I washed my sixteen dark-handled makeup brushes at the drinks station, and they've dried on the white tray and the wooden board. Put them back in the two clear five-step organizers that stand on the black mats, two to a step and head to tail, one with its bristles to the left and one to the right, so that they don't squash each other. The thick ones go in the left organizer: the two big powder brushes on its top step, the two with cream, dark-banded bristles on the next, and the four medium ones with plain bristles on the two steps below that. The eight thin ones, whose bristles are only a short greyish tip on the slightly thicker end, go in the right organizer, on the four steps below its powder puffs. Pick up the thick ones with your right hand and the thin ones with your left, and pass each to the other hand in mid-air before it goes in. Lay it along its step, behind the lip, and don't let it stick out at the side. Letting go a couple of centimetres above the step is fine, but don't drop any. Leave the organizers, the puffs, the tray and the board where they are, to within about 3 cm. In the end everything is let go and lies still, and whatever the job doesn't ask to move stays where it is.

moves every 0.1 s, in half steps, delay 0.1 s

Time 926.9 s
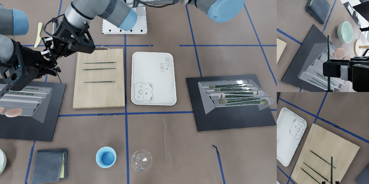C565 R437641332538590522423544454015 L431640342440572465438431463004

R498502500500500500489 L500500502500500500518
L500500502500500500518
L500500502498500500518
L500500502498500500518
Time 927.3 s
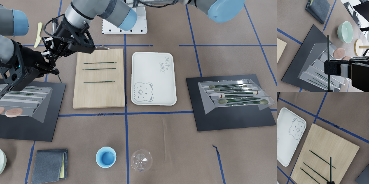C565 R437641332538590522423544454003 L431641342440572465438431463006

R498492498 L506492504500500500512
R496486498 L514486507
R492474496 L520482509
R488464491 L523478511
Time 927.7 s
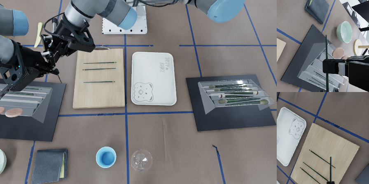C565 R437641332538590523423544454003 L431639342440572465438430463021

R490466492 L520482507
R494474494 L516488503
R498482496 L512494499
R500488496 L508498496
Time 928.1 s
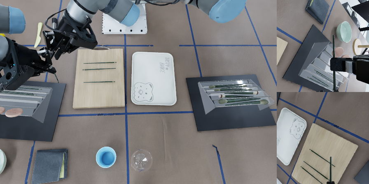C565 R435638331538590523423544454003 L433637344440572465438430463021

R500492498 L506500496
R502492498 L502502496
R502494498
R502496498
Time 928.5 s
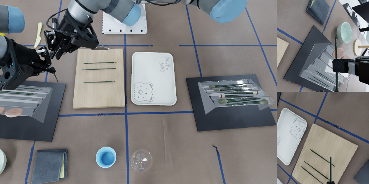C565 R435637331538590523423544454003 L434637343440572465438431463021

hold
hold
hold
L498498502
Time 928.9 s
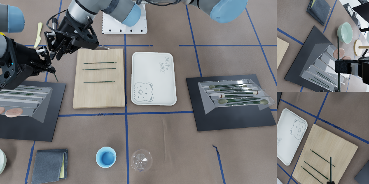C565 R435637331538590522423544454003 L434637343440572465438431463021

L498496502
L498496502
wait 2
R494508500498498502497
R482526499494494504497
R464554498484488507497
R442586497473478513497
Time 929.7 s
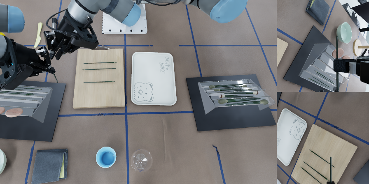C565 R435638331537590522423543453003 L433637343440572465438430463021

R418616496463468518497
R398638493453458524497
R378652490444450529497
R364656489438444533497
